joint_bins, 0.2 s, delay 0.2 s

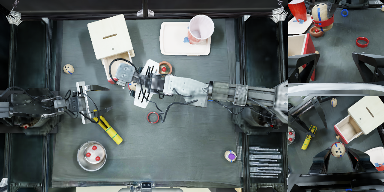R joints -11 12 3 -4 43 12, 100 40 164, 15 51 -85, 95 -32 -3, 46. L joints 3 -21 72 -14 -30 14, 48 140 124, 16 -91 -39, -99 -15 -7, 62. Camera 3 -6 849, 8 1 -100, 0 -100 -1

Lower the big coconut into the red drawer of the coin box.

129 138 108 114 144 156 11 142 92 128 135 184 123 255
